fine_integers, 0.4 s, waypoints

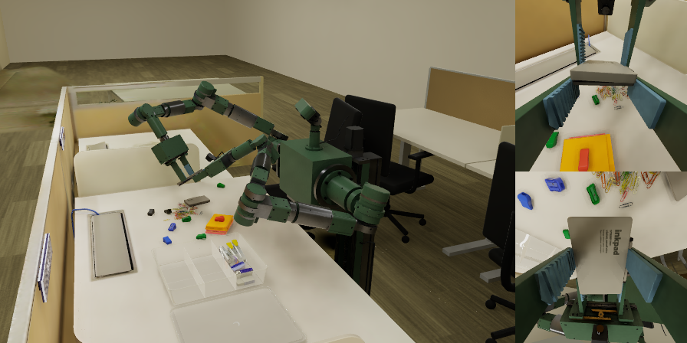R 540 -147 184, -39 40 -83, -67 -75 -4, 58. L 497 -110 188, 63 -54 -56, -65 -76 0, 59. Base. Head -18 46. Camera 902 1462 791, -35 -87 -34, -93 38 0
54031,-14719,18354,-26151,9786,7745,5849,49738,-11003,18785,23676,-8653,12549,5853,0,0,0,-3123,8028

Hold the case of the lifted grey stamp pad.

54072,-15623,19318,-23005,10168,5129,4707,49781,-11034,19060,23625,-8569,12579,4566,1,0,11,-3118,8009
